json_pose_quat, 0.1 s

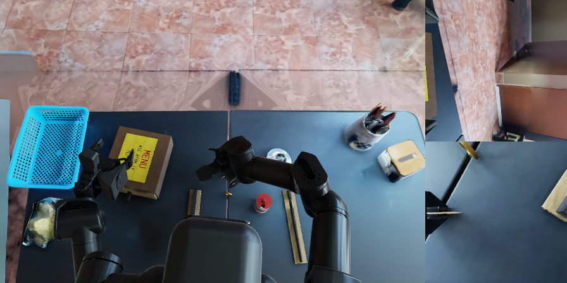R 451 -38 13, 1 -1 -100, 83 56 0, 1. L 458 341 227, 93 -22 -28, -23 -97 0, 105. Camera 40 -1 1257, 40 2 -92, 8 -100 1
{"right": {"position": [0.451, -0.038, 0.013], "rotation": [0.004, 0.469, 0.883, -0.001], "gripper": 0.001}, "left": {"position": [0.458, 0.341, 0.227], "rotation": [0.070, 0.795, -0.095, 0.596], "gripper": 0.105}}

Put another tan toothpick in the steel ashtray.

{"right": {"position": [0.451, -0.038, 0.023], "rotation": [0.003, 0.468, 0.884, -0.001], "gripper": 0.000}}
